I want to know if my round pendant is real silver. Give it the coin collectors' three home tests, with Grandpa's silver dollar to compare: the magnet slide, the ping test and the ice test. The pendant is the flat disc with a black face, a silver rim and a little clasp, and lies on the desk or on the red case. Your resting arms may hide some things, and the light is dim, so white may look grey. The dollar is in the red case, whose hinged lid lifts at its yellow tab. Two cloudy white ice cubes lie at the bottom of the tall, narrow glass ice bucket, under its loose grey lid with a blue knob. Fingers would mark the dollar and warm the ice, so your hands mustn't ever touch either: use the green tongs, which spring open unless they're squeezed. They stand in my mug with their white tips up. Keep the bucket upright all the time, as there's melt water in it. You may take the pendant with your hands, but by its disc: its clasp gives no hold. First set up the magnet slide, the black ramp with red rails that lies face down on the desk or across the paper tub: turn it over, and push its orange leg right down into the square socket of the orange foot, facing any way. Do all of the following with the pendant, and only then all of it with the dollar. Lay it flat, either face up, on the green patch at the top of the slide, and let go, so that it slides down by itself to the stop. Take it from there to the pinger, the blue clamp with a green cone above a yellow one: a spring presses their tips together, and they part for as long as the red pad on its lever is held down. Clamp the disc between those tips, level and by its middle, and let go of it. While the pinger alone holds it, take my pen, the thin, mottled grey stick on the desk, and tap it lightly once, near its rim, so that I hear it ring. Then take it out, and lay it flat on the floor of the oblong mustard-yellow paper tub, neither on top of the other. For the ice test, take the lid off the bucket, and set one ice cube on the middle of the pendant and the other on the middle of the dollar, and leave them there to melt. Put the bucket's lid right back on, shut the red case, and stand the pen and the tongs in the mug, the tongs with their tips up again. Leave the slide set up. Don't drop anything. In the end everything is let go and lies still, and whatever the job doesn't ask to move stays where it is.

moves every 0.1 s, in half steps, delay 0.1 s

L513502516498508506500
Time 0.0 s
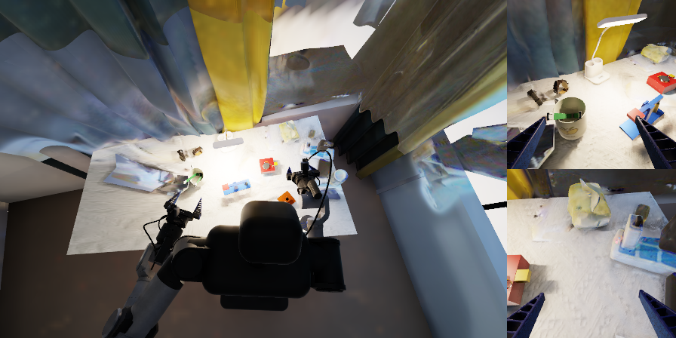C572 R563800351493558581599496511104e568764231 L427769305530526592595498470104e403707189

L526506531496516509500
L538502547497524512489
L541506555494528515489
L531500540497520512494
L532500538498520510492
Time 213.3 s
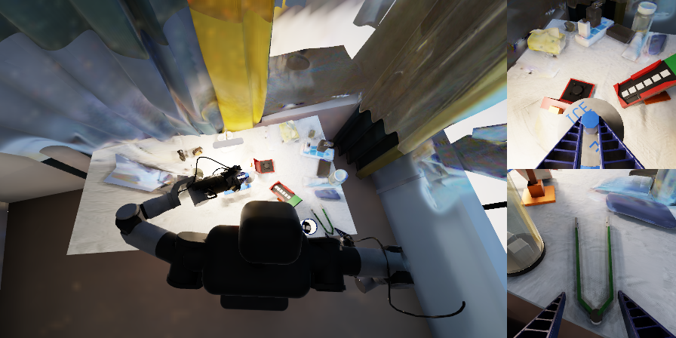C572 R602819267461550577589500545058e623717230 L494779332577550540546500411018e388722270

R494510524
R495506517
R495510517
R494506515500500500480
R499500508500500500480
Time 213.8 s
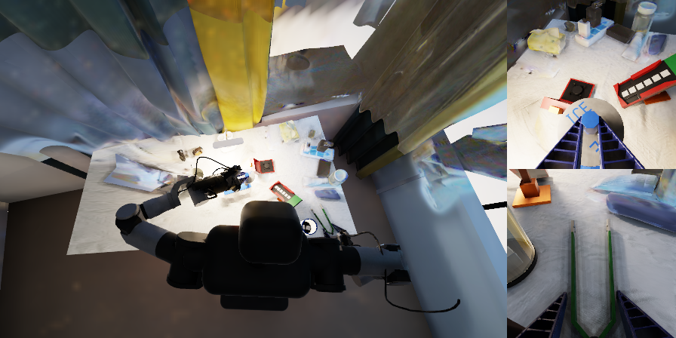C572 R600822272461550577589500545051e622719232 L494779332577550540546500411018e388722270

R500498504500500500489
hold
hold
hold
R501486503500500500506
R501474503
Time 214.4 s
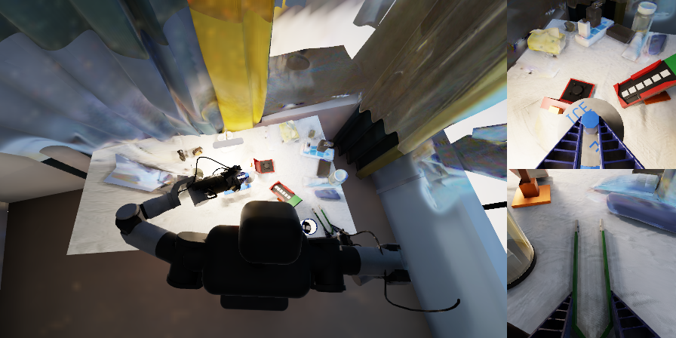C572 R600822273461550577589500545039e622718232 L494779332577550540546500411018e388722270

R502470501
R498470499
R498482499
R498496499
hold
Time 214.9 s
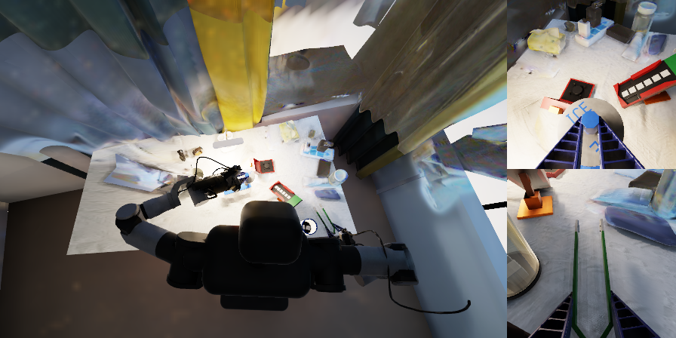C572 R601816273461550577589500545039e624711233 L494779332577550540546500411018e388722270

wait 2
R502490501493502497500
R504478502483502495500
R505462509475502493500
R504454511469504491500
R503448512467504490500
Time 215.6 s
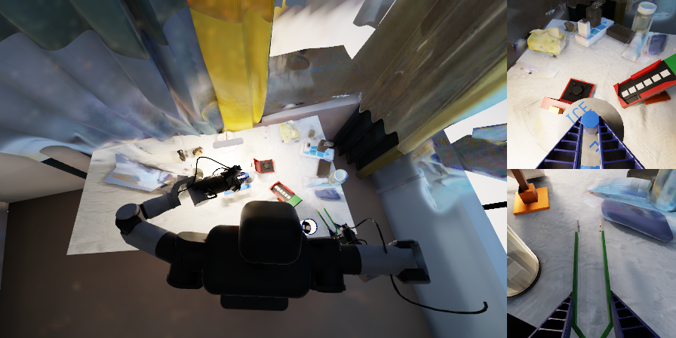C572 R603811273465564569590502543038e626698236 L494779332577550540546500411018e388722270

R500448515467502490500
R501448518467506490500
R500448520468508493500
R495452522470512494500
R493454525471514492500
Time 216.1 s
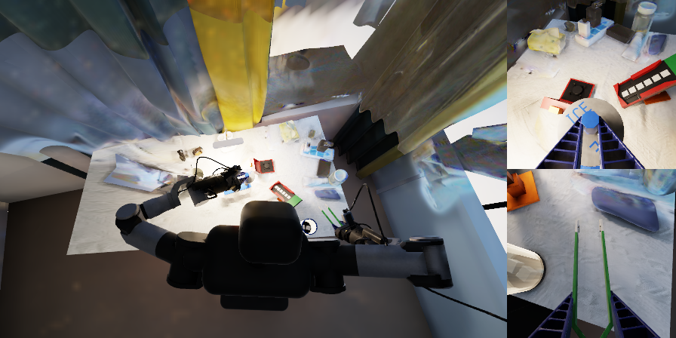C572 R605799275476586546593507535038e621671238 L494779332577550540546500411018e388722270

R484458528474520495500
R484464532476524494500
R482468531479526493500
R485466535478528490500
R481464540481524494500
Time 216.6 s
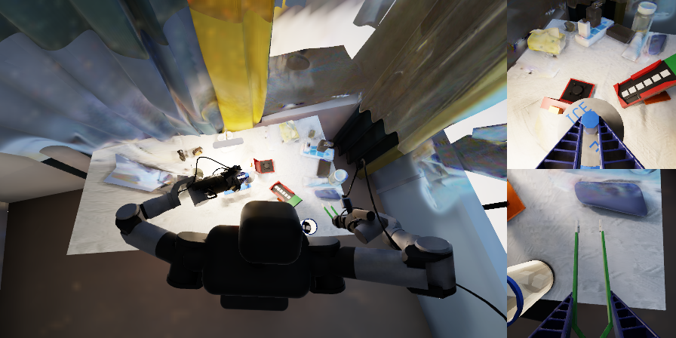C572 R602790280489596526599508511038e618663237 L494779332577550540546500411018e388722270

R481468533480526496500
R482470531480528496500
R486470533480528496500
R484466528481528498500
R482464522483528499500
